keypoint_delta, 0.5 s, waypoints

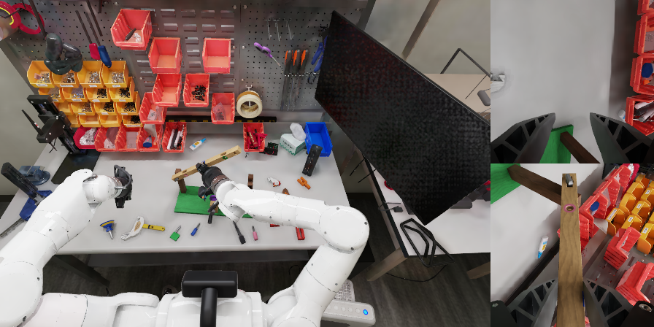R -138 789 611, -49 41 77, -60 -80 5, 22. L -416 845 543, -1 82 57, -3 -57 82, 33. Camera 1046, 3 78 62, 100 -3 0

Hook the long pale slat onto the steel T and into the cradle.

R533561497458444501495474499 L500500500500497504500502496
